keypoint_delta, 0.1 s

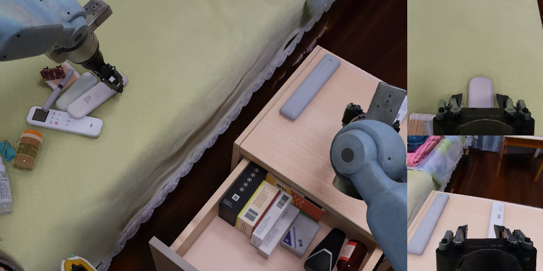R 316 816 518, 32 69 65, 90 -1 -43, 48. L -212 956 693, 15 96 23, 75 5 -66, 62. Camera 958, 0 87 50, 100 0 0

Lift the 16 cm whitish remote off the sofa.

R495494499492500502501500500 L502502499503499497496499503
